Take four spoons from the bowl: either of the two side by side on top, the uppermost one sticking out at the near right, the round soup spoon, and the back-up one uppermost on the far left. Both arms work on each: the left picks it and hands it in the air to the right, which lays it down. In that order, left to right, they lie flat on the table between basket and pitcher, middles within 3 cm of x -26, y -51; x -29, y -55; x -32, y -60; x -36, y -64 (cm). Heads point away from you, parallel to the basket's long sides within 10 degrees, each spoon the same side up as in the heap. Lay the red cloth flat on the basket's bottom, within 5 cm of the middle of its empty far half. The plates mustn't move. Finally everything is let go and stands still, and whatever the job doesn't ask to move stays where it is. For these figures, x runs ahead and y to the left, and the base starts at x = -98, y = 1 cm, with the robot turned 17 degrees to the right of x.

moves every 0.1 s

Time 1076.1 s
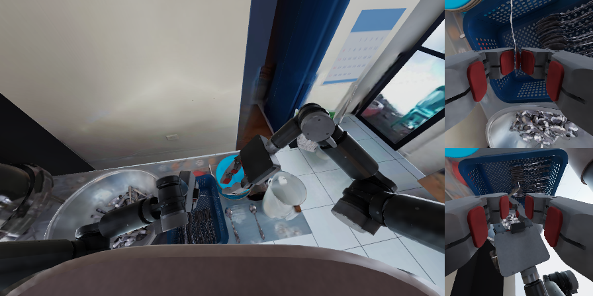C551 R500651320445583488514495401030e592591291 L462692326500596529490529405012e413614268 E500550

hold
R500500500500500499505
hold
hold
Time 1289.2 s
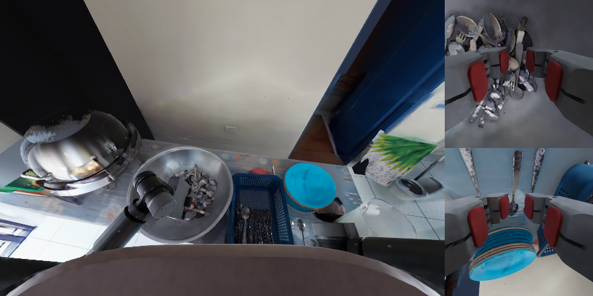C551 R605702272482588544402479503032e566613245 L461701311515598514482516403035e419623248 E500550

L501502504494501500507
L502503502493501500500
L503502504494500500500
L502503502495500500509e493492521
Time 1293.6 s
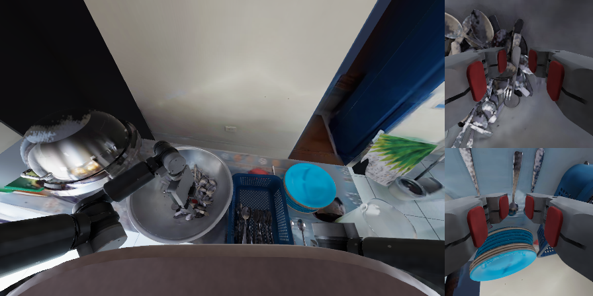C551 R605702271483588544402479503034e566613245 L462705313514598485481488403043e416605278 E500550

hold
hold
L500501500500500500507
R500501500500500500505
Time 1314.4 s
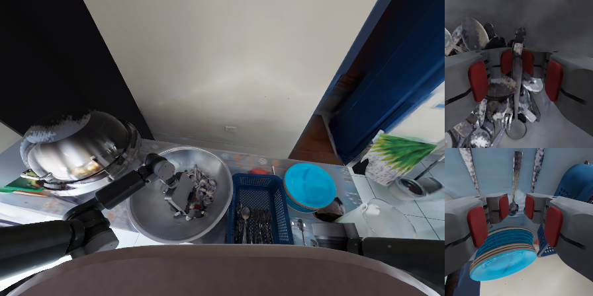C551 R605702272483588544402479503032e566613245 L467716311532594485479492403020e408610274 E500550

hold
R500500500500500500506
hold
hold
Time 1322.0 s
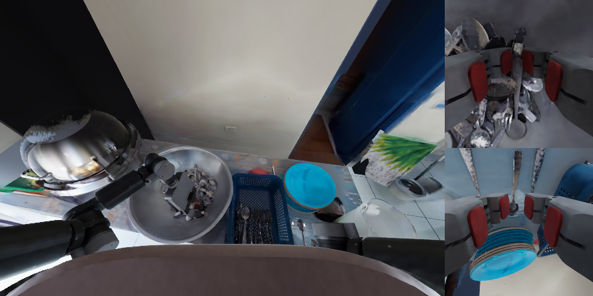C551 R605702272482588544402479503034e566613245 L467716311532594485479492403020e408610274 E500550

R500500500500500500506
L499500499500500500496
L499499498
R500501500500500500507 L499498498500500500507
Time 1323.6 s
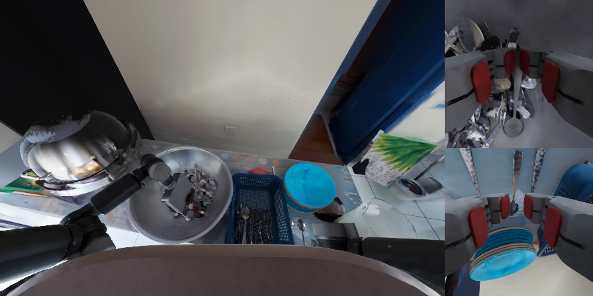C551 R605702272482588544402479503033e566613245 L466714309532594485479492403015e406613271 E500550

R500501500500500500505
hold
hold
hold
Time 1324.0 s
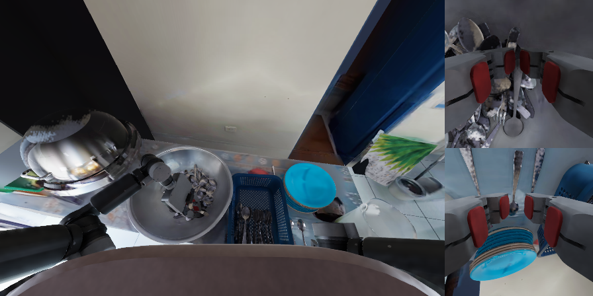C551 R605702272482588544402479503034e566613245 L466714309532594485479492403017e406613271 E500550

R500500500500500500506
hold
hold
R500501499500500500506
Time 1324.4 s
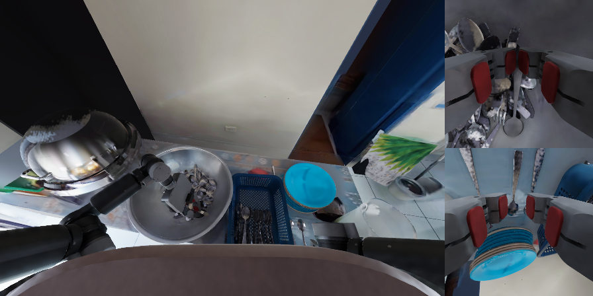C551 R605702272482588544402479503036e566613245 L466714309532594485479492403016e406613271 E500550

hold
hold
R500500500500500500505
hold
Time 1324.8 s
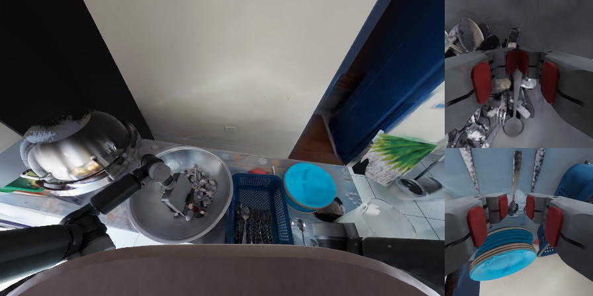C551 R605702272482588544402479503033e566613245 L466714309532594485479492403013e406613271 E500550

hold
L500500500500500500505
hold
hold
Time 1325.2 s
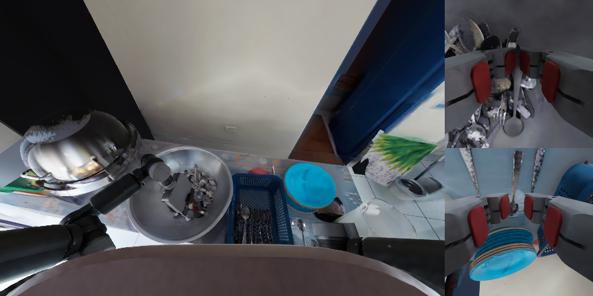C551 R605702272482588544402479503032e566613245 L466714309532594485479492403015e406613271 E500550

hold
hold
hold
hold
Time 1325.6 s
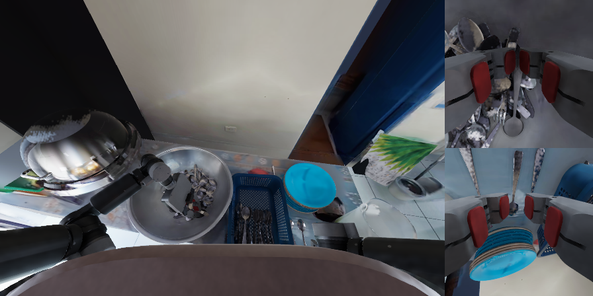C551 R605702272482588544402479503034e566613245 L466714309532594485479492403016e406613271 E500550

hold
hold
hold
R500500500500500500505
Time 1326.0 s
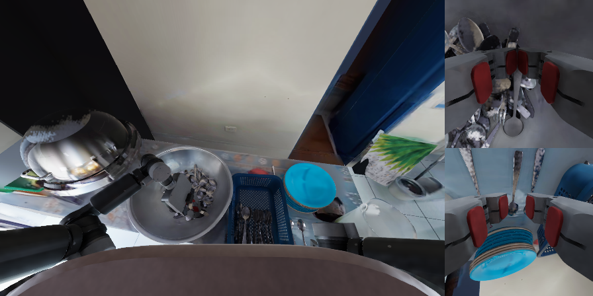C551 R605702272482588544402479503036e566613245 L466714309532594485479492403013e406613271 E500550

hold
hold
hold
hold
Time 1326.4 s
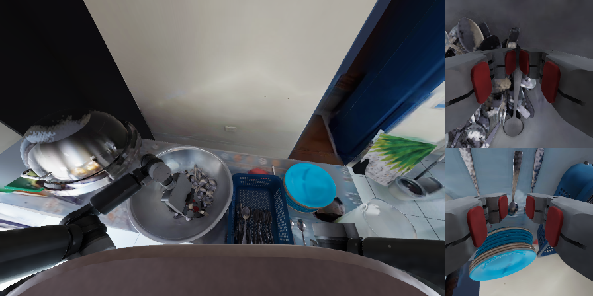C551 R605702272482588544402479503033e566613245 L466714309532594485479492403015e406613271 E500550

hold
hold
hold
hold
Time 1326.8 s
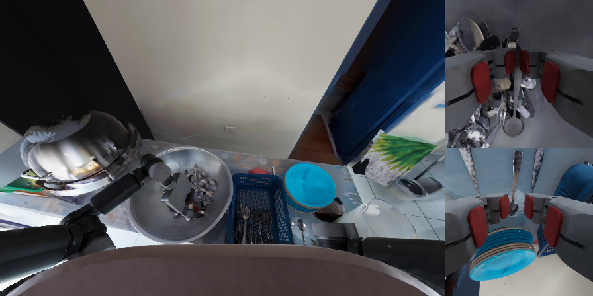C551 R605702272482588544402479503031e566613245 L466714309532594485479492403016e406613271 E500550

hold
R500501500500500500506
hold
hold
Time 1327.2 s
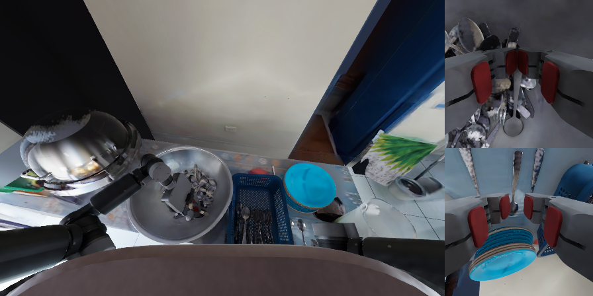C551 R605702272482588544402479503030e566613245 L466714309532594485479492403013e406613271 E500550

R500500500500500500506
hold
hold
L499495500500500500505
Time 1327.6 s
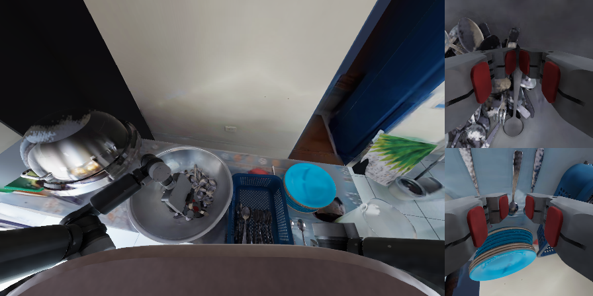C551 R605702272482588544402479503034e566613245 L466714309532594485479492403015e406613271 E500550

L499488500500500500506
L497487501501500500500
L494488501503500501500
L490491501505499502540
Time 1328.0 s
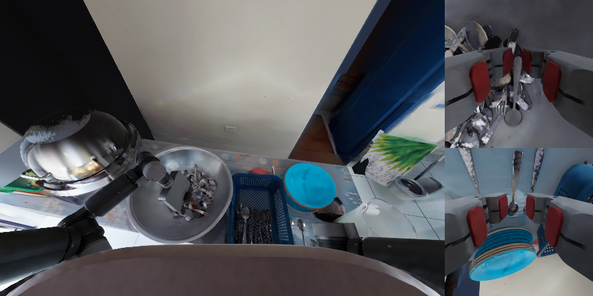C551 R605702272482588544402479503034e566613245 L464708309531594488480494402034e404614269 E500550

L489494500507499503540
L492497499505499502522
R500501500500500500507 L491498499506499502507
L488497501508499503500
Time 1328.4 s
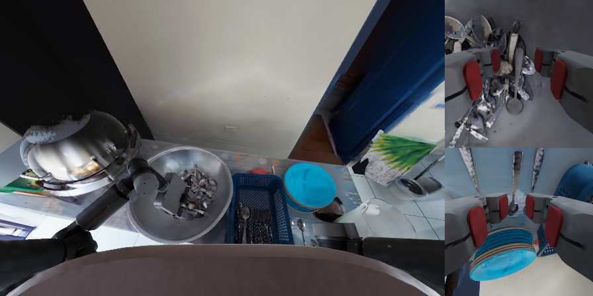C551 R605702272482588544402479503032e566613245 L459706310527596498481504402066e400619262 E500550

L488498499507499503505
R500500500500500500505 L489498499506499503500
L489498499506500503500
L491498499506500503505
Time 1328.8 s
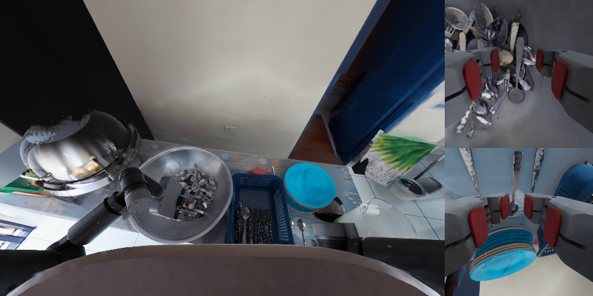C551 R605702272482588544402479503030e566613245 L455705310524597507482511402068e398622256 E500550

L492499499505499502500
L493499499504499502500
L493499500504499502507
L494499500504500501500
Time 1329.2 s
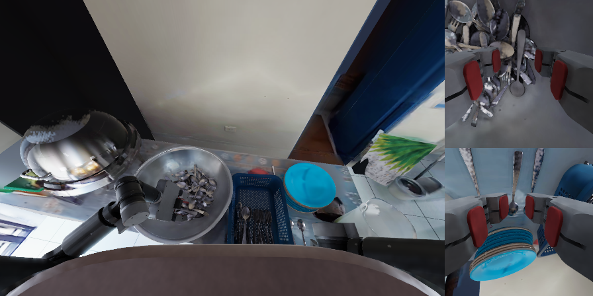C551 R605702272482588544402479503035e566613245 L451704310520597515483518403065e396624250 E500550

L494499499504500502500
L494500499503499502500e505505486
L496500499503500501500e507505486
R500501500500500500505 L498499500
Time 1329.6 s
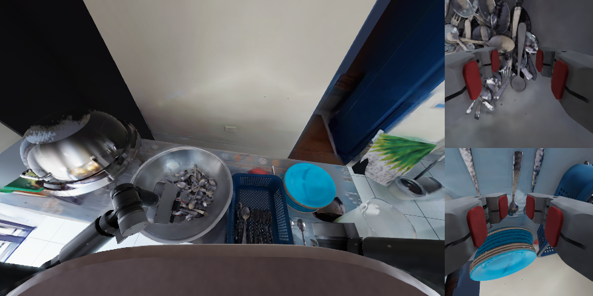C551 R605702272482588544402479503036e566613245 L449704310518596520483523404068e397626246 E500550

L497500500502499501500
L496500500
R500500500500500500505 L497500499502500501505
L497500500e508503488
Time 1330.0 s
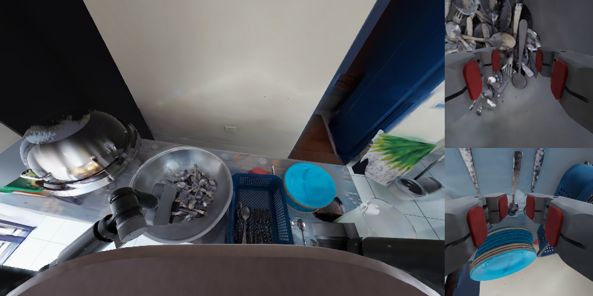C551 R605702272482588544402479503037e566613245 L448703310516596523483525405067e396626244 E500550

L498500499e510503488
L499500499501499500505
R500501500500500500505 L498500500502500501500
L498500499
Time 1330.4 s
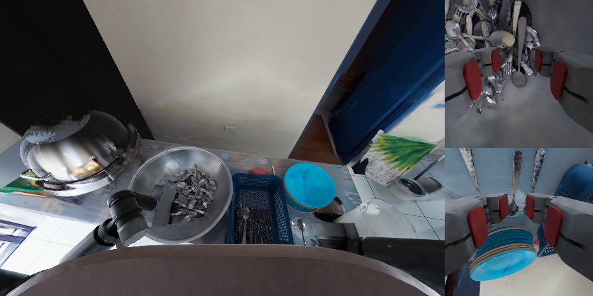C551 R605702272482588544402479503032e566613245 L447703310515596524483527405067e399627240 E500550

L497500500502500500505
R500500500500500500506 L497500500e508502488
L498500499501500501500e512502488
L499499500501499501505
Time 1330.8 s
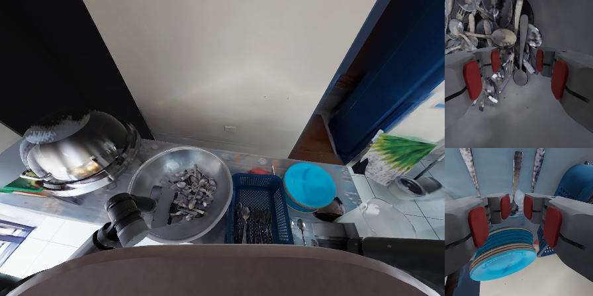C551 R605702272482588544402479503032e566613245 L446702310514595527483529406066e401628236 E500550

R500501500500500500506 L498500500
L498500500502500500500
L498500500e506501490
R499500500500500500505 L499501498e508501493
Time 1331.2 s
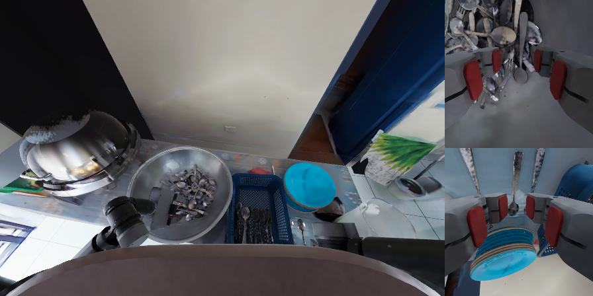C551 R605702272482588544402479503037e566613245 L445702310514595529482531407066e402628234 E500550

L500501499500499500505
hold
hold
R500501500500500500506 L500500500500500500505
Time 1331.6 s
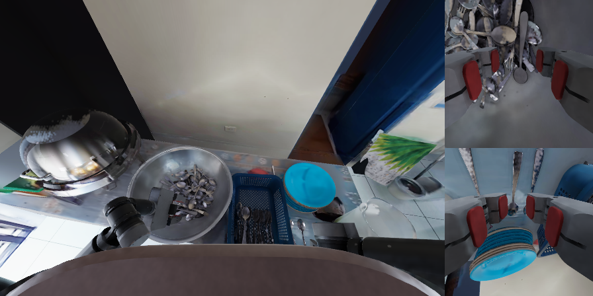C551 R605702272482588544402479503036e566613245 L445702310514595529483531406067e403628233 E500550

hold
hold
R500500500500500500507 L500500501500500500507
hold
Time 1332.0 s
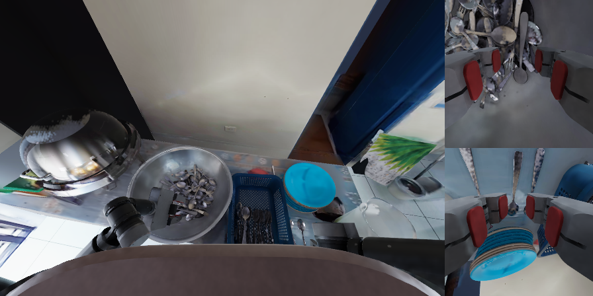C551 R605702272482588544402479503034e566613245 L445702310514595529483531406065e403628233 E500550

hold
L500501499500500500505
hold
hold
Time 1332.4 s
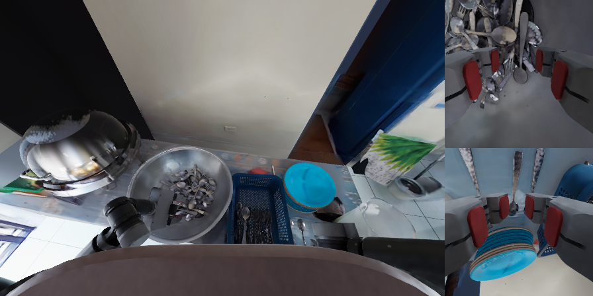C551 R605702272482588544402479503032e566613245 L445702310514595529483531406068e403628233 E500550

hold
R500500500500500500505
L500500500500500500505
hold
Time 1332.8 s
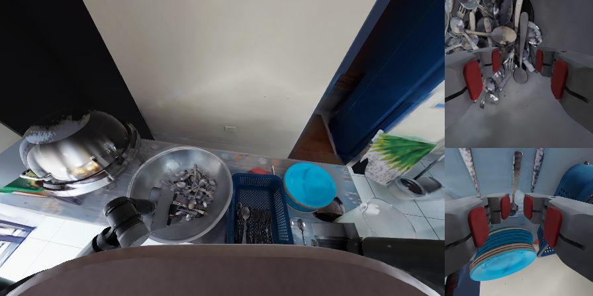C551 R605702272482588544402479503032e566613245 L445702310514595529483531406065e403628233 E500550

R500501500500500500507
L500501500500500500506
hold
hold
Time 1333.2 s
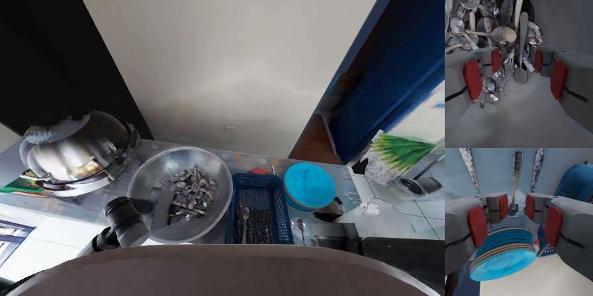C551 R605702272482588544402479503036e566613245 L445702310514595529483531406067e403628233 E500550

hold
hold
hold
R500500500500500500507
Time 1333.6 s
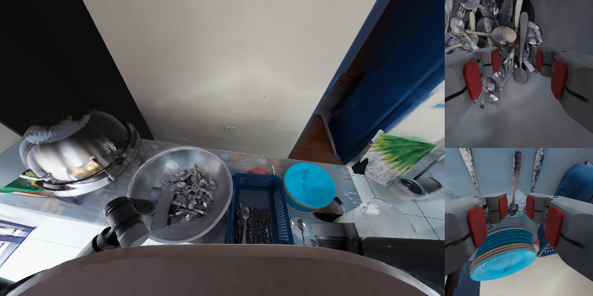C551 R605702272482588544402479503036e566613245 L445702310514595529483531406065e403628233 E500550

hold
L500500500500500500506
R500501500500500500506
hold
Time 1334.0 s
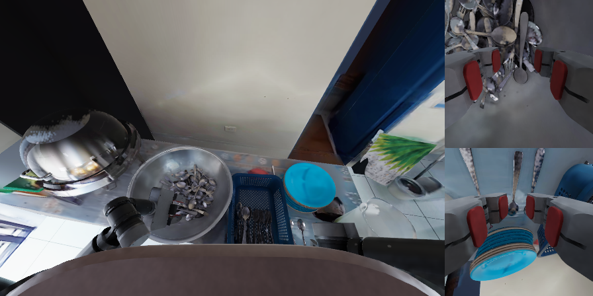C551 R605702272482588544402479503033e566613245 L445702310514595529483531406066e403628233 E500550

L500500500500500500505
hold
hold
hold
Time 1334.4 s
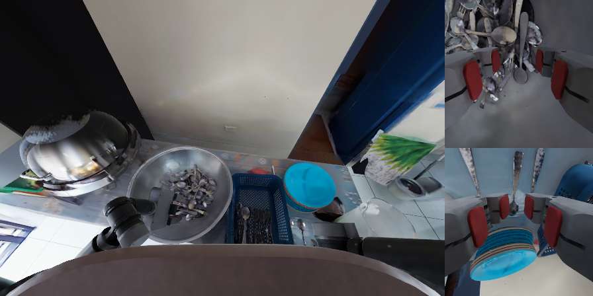C551 R605702272482588544402479503032e566613245 L445702310514595529483531406067e403628233 E500550

hold
L500501500500500500505
hold
hold
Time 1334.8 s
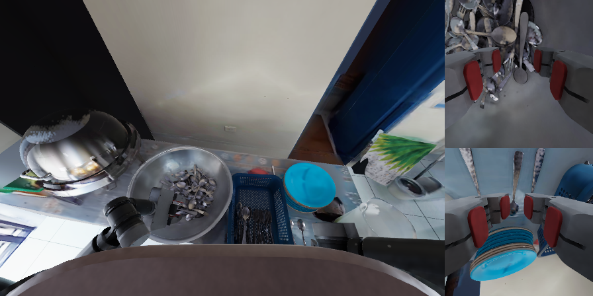C551 R605702272482588544402479503033e566613245 L445702310514595529483531406066e403628233 E500550

R500500500500500500505 L500500500500500500507
hold
hold
L500501500500500500505
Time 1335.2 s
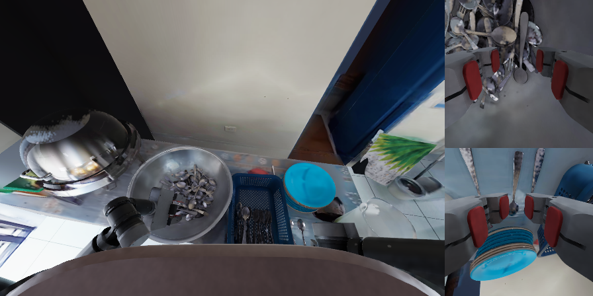C551 R605702272482588544402479503034e566613245 L445702310514595529483531406067e403628233 E500550

hold
hold
hold
R500500500500500500507
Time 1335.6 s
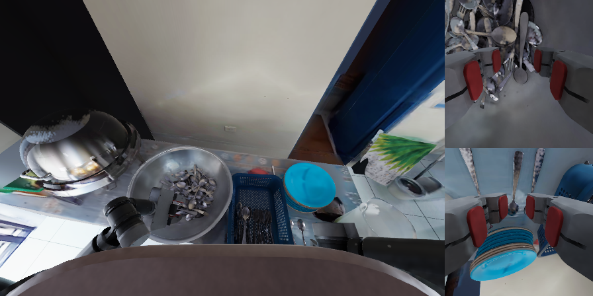C551 R605702272482588544402479503036e566613245 L445702310514595529483531406066e403628233 E500550

hold
hold
hold
L500500500500500500507
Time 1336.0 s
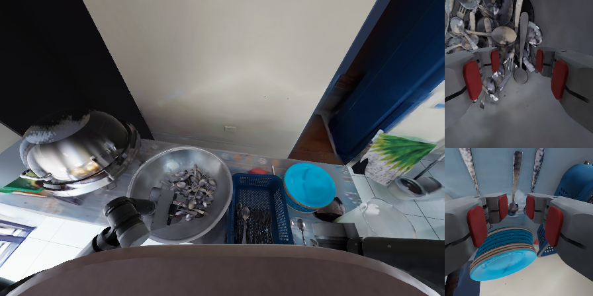C551 R605702272482588544402479503034e566613245 L445702310514595529483531406067e403628233 E500550

hold
hold
R500501500500500500506
hold
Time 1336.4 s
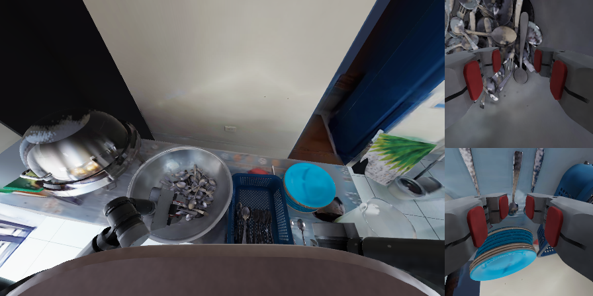C551 R605702272482588544402479503032e566613245 L445702310514595529483531406066e403628233 E500550

hold
R500500500500500500506
hold
L500501500500500500505
